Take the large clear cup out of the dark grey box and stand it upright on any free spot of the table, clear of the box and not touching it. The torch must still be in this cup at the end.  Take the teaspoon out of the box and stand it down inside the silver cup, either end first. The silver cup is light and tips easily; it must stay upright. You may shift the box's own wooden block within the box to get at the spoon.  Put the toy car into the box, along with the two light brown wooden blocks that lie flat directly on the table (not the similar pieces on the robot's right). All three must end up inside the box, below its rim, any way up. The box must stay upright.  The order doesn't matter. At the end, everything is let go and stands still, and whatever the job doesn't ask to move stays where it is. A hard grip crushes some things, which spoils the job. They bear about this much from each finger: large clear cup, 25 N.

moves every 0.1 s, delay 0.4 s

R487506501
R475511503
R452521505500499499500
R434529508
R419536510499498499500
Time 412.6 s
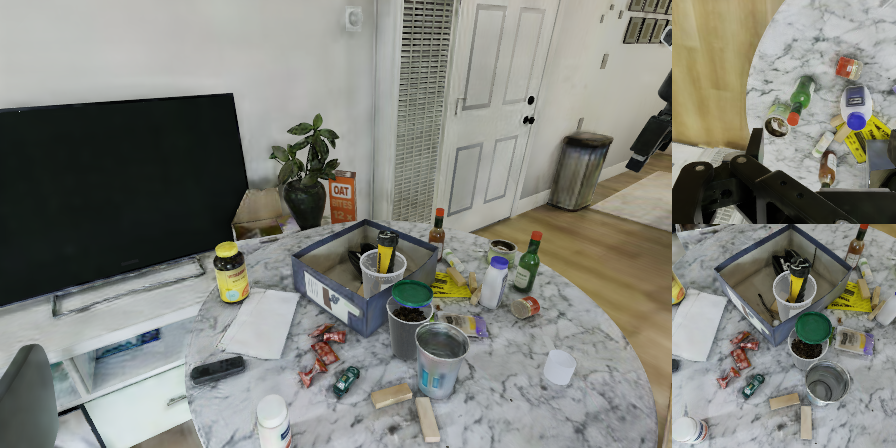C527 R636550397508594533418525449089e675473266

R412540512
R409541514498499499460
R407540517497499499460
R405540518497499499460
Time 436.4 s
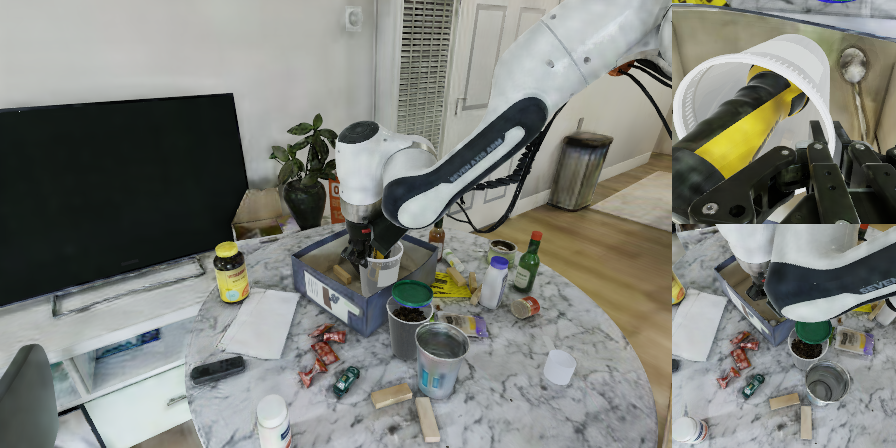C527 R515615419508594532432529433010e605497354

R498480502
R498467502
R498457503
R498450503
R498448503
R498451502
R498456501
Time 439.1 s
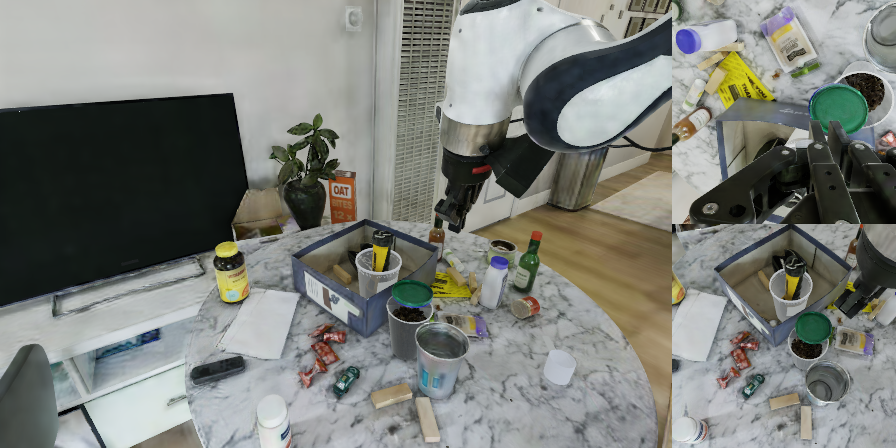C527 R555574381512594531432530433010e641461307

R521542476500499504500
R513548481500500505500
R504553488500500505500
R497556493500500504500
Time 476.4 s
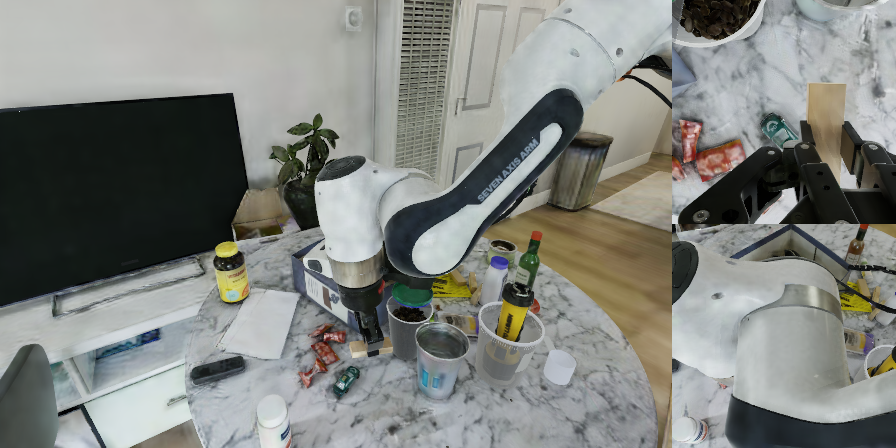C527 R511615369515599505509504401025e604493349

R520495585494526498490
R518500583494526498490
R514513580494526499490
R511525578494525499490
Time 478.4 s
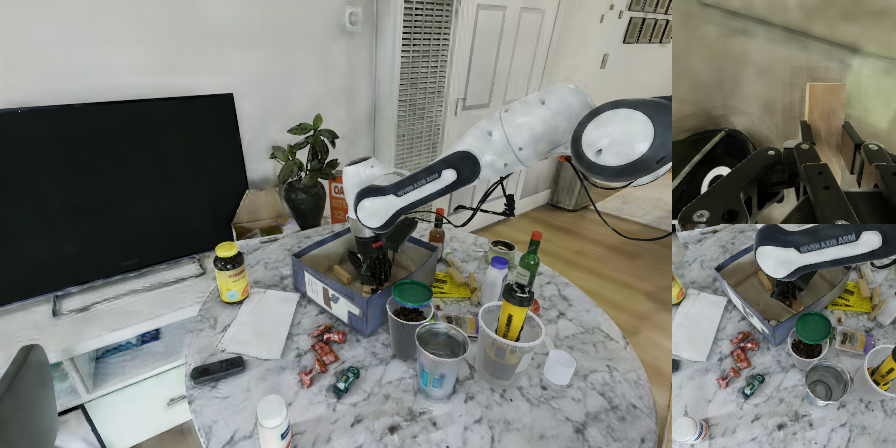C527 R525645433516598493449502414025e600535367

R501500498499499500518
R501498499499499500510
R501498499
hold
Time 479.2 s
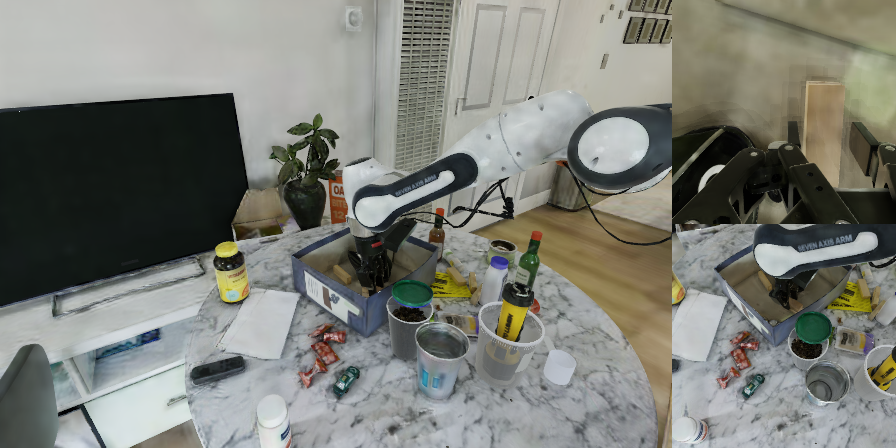C527 R524646433515598491449500414042e600536367

R493466494497500505500
R485457487493500511500
R473465476487500520476
R465477468483500527476
R465499467484500527479
R468516468486500525489
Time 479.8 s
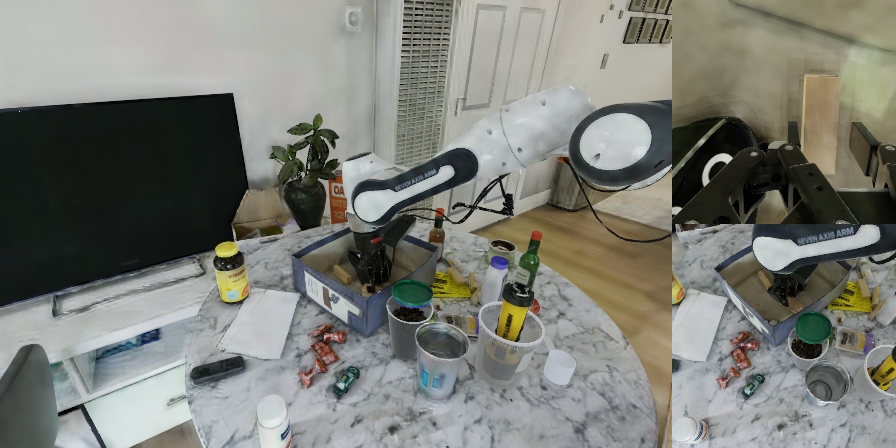C527 R521641433511599489449496414042e601534367

R476525474491500517500
R480528480495500511500
R486520488498501507500
R489509494500501505500
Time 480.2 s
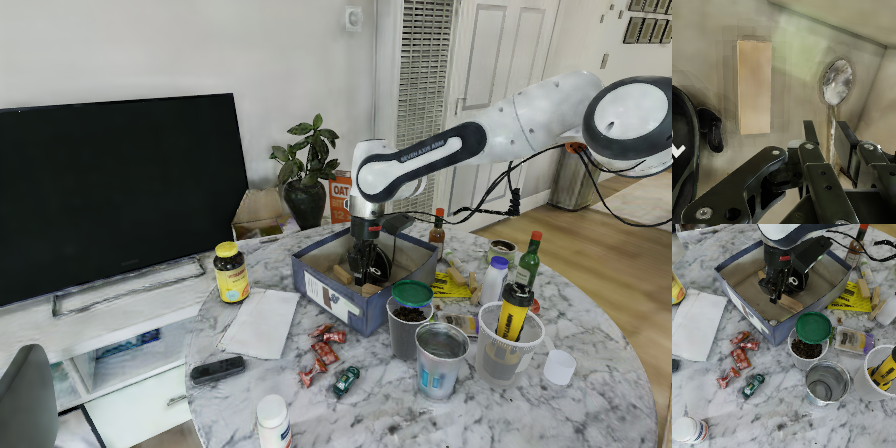C527 R510637424486595472454468417018e606531370

R491501498501501504500
R493496500501501503500
R494496500501501503500
R494496500501501503500
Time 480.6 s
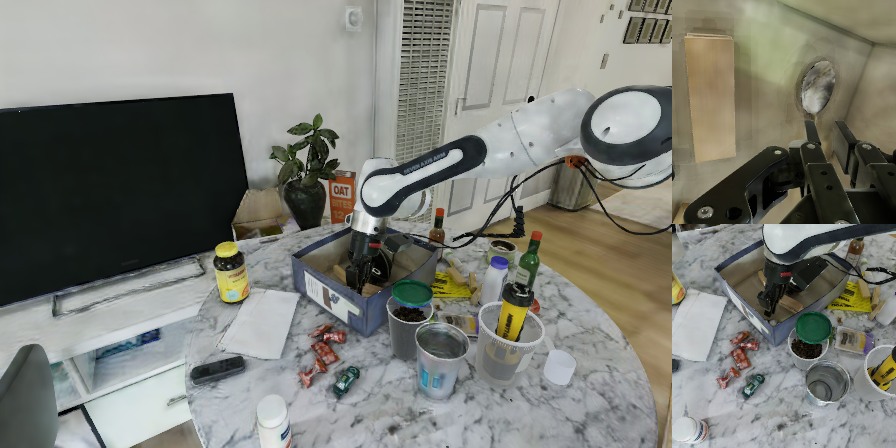C527 R508644420481593468456463419018e607534372

R496497500
R499498499
R502499499
R503500499
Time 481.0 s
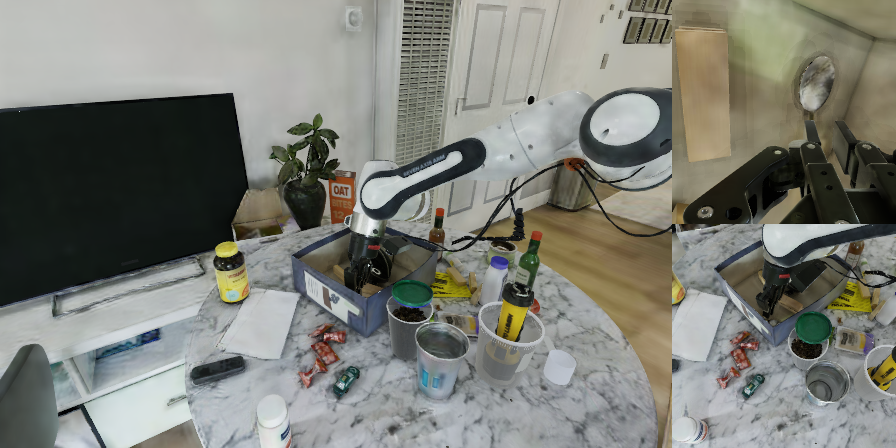C527 R506644420479593469456463418018e607535372

R503499499
R502498499
R501498500
R501498500
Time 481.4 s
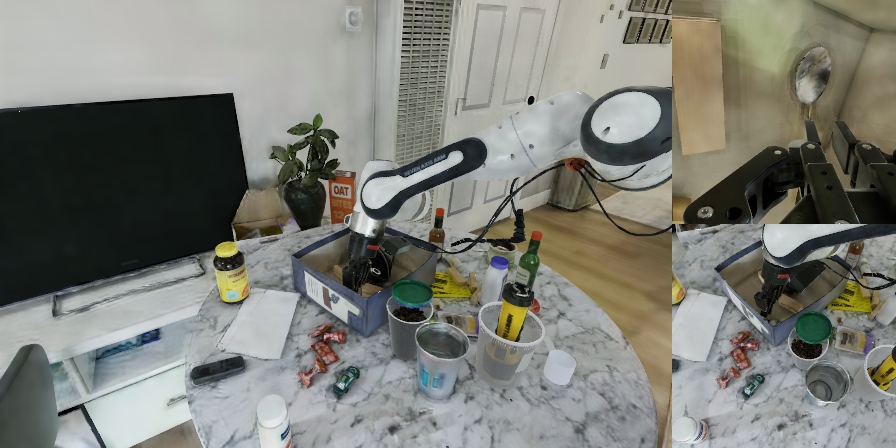C527 R506644420477592469456462419018e607534372

hold
hold
hold
R501501501
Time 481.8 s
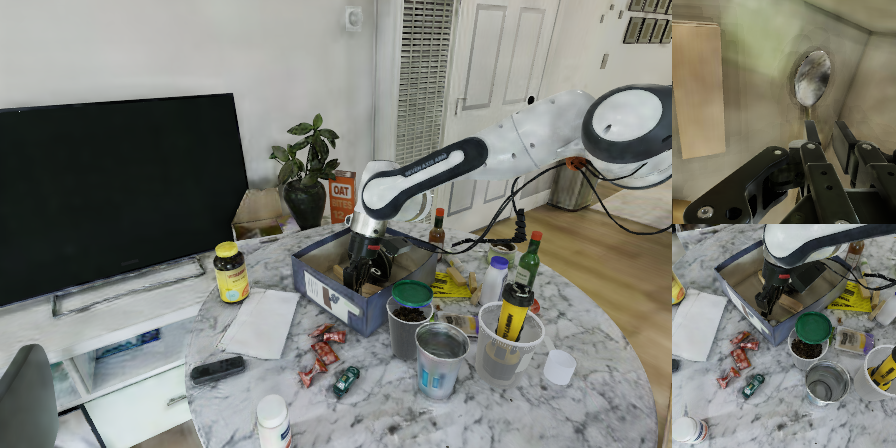C527 R506643419477592469456462419018e608534372

R501501502
R500508503502500498500
R498515504503501496500
R496520503504501496500
R493523502504502496500
R490523502503502497500
R489523503502502498500
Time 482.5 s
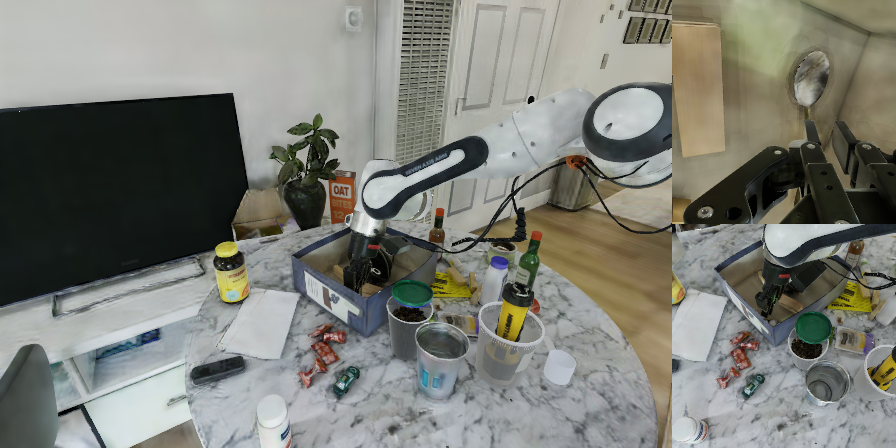C527 R507644420478593469456463418018e607534372

R490518504502503499500
R492514505501503500500
R493510506
R493507506
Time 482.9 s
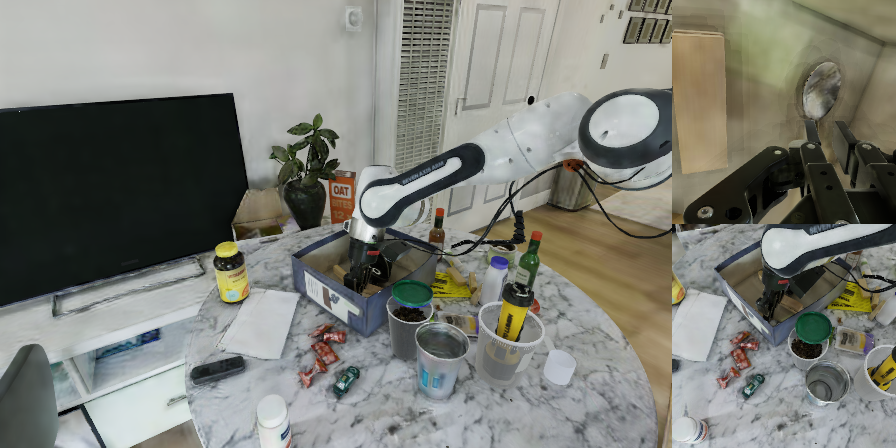C527 R507648418482594471456466417018e606535371

R493506506
R493506505
R494506504
R495505504
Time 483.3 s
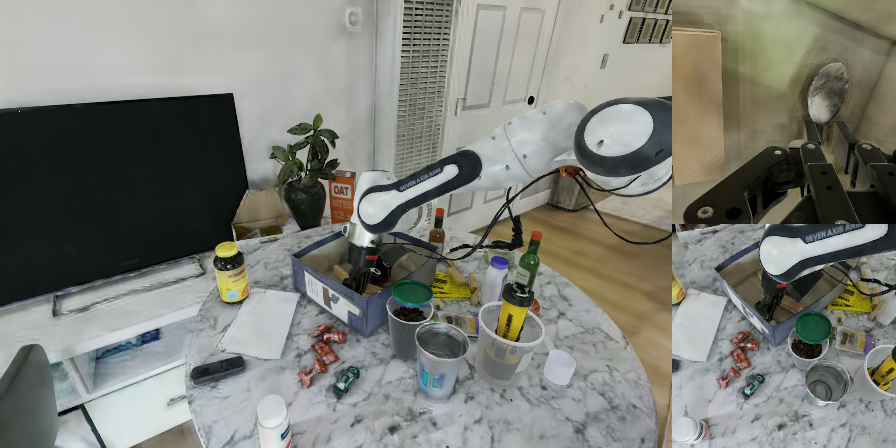C527 R506650419482594472455466417018e605538371

R497504503
R499504502
R501504501
R502504500
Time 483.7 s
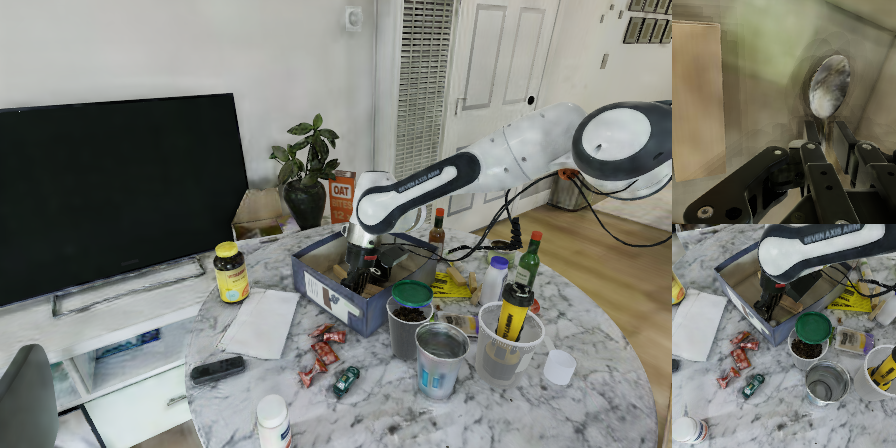C527 R505650419481594473454467418018e604539370

R502504500
R503504499
R503504499
R503504499
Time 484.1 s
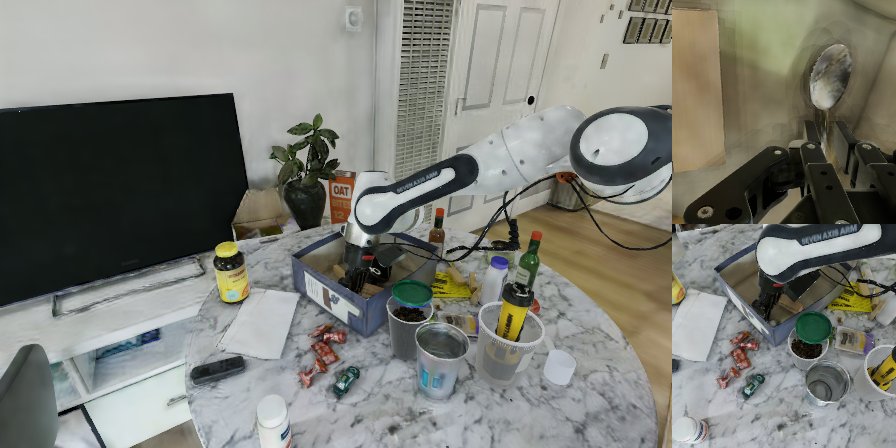C527 R504650420481594473454467418018e604540370

R503504499
R503504499
R503504499
R503504499500499499482
R503504499500499499482
R502504499500500499486
R503504499500500500493
R503504499500500500493
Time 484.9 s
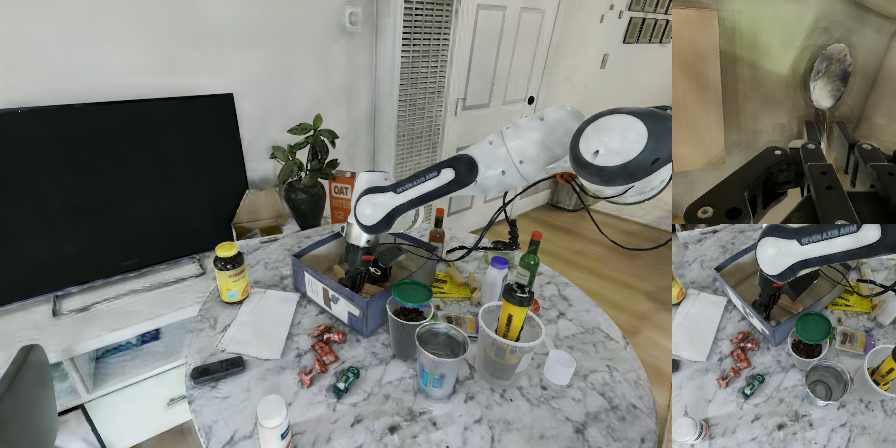C527 R504650420481594473454467418015e603540370

R503504499500500500493
R504498500
R505491501
R505486502
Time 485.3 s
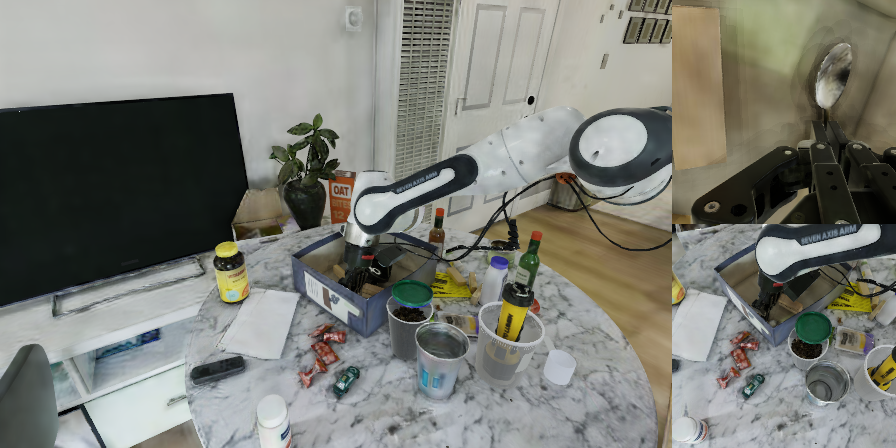C527 R504650420481594473454467418007e603540370

R506480504
R506480504
R506481503
R507484501
R506485499
R506485498
R505485498
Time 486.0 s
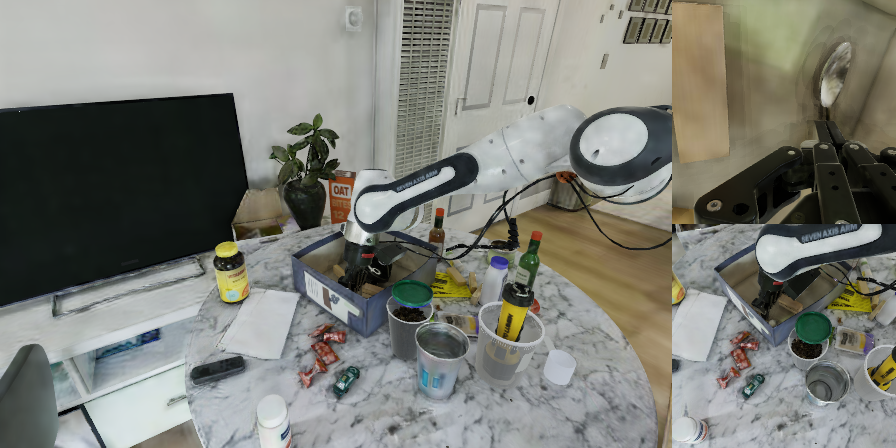C527 R504649421481594474453467418000e604540370

R500500500500500500500
R500500500
R500505497
R500505496
